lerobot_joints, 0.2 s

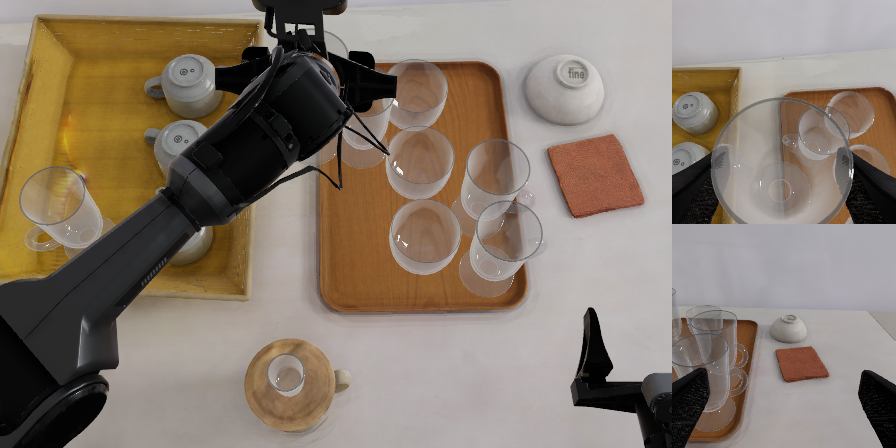R joints -3 2 0 -1 15 -1, 187 -308 203, 98 -4 -21, -3 -100 3, 100. L joints -44 112 -112 32 61 -48, 435 12 276, 67 -4 -74, -7 -100 -2, 70. Camera 12 -9 863, 40 0 -92, -2 -100 -1
{"right_j1.pos": -2.9, "right_j2.pos": 1.9, "right_j3.pos": 0.0, "right_j4.pos": -0.6, "right_j5.pos": 14.5, "right_j6.pos": -1.3, "right_grip.pos": 100, "left_j1.pos": -44.3, "left_j2.pos": 111.7, "left_j3.pos": -112.1, "left_j4.pos": 32.4, "left_j5.pos": 60.5, "left_j6.pos": -48.0, "left_grip.pos": 70}

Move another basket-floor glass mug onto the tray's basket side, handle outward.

{"right_j1.pos": -2.9, "right_j2.pos": 1.9, "right_j3.pos": 0.0, "right_j4.pos": -0.6, "right_j5.pos": 14.5, "right_j6.pos": -1.3, "right_grip.pos": 100, "left_j1.pos": -50.6, "left_j2.pos": 113.9, "left_j3.pos": -110.2, "left_j4.pos": 43.4, "left_j5.pos": 62.6, "left_j6.pos": -64.3, "left_grip.pos": 52}
